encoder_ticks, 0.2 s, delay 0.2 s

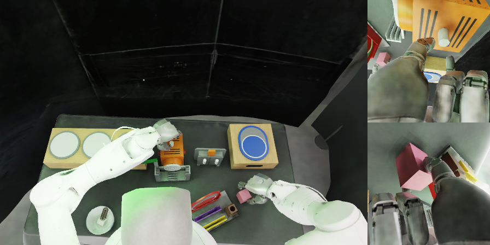R joints 131 -57 -95 98 -92 -34 19, 330 -331 55, -8 15 -99, -89 -45 1, 39, tips -50 -71 199, -49 -122 200, -26 -78 97, -6 -80 91, 13 -87 80. L joints 70 -32 18 90 -123 30 -6, 513 2 188, 15 -8 -99, 86 -47 17, 34, tips -47 75 196, -46 117 196, -25 78 97, -4 81 92, 15 85 82. Camera 48 -43 1220, 48 0 -88, 4 -100 2
3534,1396,970,3158,1002,1661,2260,39,-50,-71,199,-49,-122,200,-26,-78,97,-6,-80,91,13,-87,80,2845,1685,2248,3077,654,2387,1979,34,-47,75,196,-46,117,196,-25,78,97,-4,81,92,15,85,82

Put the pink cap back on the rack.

3591,1395,937,3180,1006,1675,2270,0,-51,-70,199,-49,-121,199,-26,-78,97,-6,-80,91,13,-87,80,2845,1685,2248,3077,654,2387,1979,36,-47,75,196,-46,117,196,-25,78,97,-4,81,92,15,85,82
